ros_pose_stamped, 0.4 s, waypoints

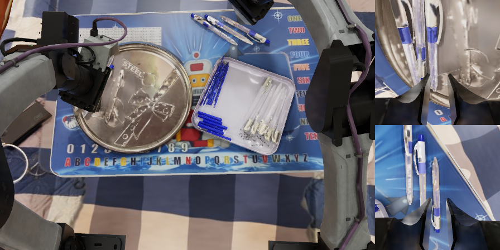R 542 -94 49, 31 42 -85, 84 -54 4, 21. L 322 246 18, 25 -11 -96, -38 -92 1, 25. Camera 53 8 733, 30 3 -95, 4 -100 -2
right_pose: {position: {x: 0.5422, y: -0.0941, z: 0.0493}, orientation: {x: -0.844, y: -0.464, z: -0.245, w: 0.113}}
right_gripper: {position: 0.0206}
left_pose: {position: {x: 0.3221, y: 0.2464, z: 0.0182}, orientation: {x: 0.972, y: -0.192, z: 0.133, w: 0.031}}
left_gripper: {position: 0.0250}

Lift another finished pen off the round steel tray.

right_pose: {position: {x: 0.5422, y: -0.0943, z: 0.0565}, orientation: {x: -0.842, y: -0.465, z: -0.250, w: 0.112}}
right_gripper: {position: 0.0202}
left_pose: {position: {x: 0.3220, y: 0.2460, z: 0.0164}, orientation: {x: 0.972, y: -0.192, z: 0.129, w: 0.032}}
left_gripper: {position: 0.0251}
